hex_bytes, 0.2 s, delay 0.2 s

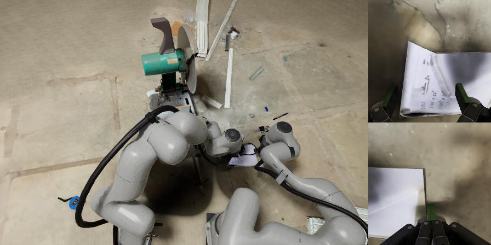R 482 1219 468, 0 100 0, 97 0 24, 0. L 313 1224 450, 21 98 6, 94 -22 25, 91. Camera 1233, 2 87 48, 100 -2 0

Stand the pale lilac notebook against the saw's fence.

800800800800800800FED7FB7FF801800800800000
